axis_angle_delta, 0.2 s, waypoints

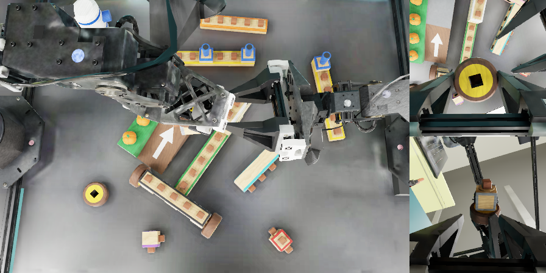R -1 -38 269, -9 100 -1, -96 -9 27, 45. L -7 26 299, 13 -22 -97, -32 -93 16, 50. Camera -167 -22 774, 25 5 -97, 3 -100 -4

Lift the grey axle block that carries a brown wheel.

right position: -0.4 0.4 0.1; rotation: 0.19 -0.03 0.98 0.7; gripper: 4.6
left position: 0.0 0.0 0.0; gripper: 1.0
